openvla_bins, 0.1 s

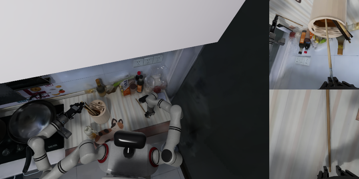R 130 241 1276, 0 56 83, 85 -44 30, 25. L -356 95 947, 50 -56 66, -86 -32 39, 7. Camera 1251, 2 -51 -86

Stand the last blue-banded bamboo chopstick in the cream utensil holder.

129 131 131 128 128 128 105 131 138 144 128 128 128 2
